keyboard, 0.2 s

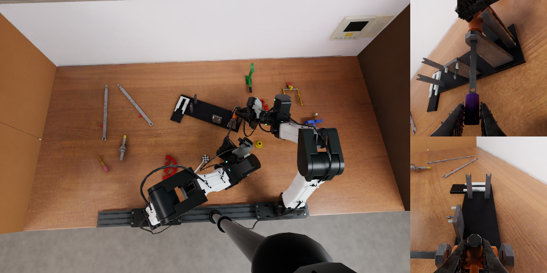R 144 837 385, -90 29 33, 35 3 93, 11. L 96 856 266, -7 44 90, 70 67 -27, 12. Camera 949, 0 95 31, 100 0 0

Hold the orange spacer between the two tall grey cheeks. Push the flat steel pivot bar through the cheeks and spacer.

R> d1 x11 L> x12
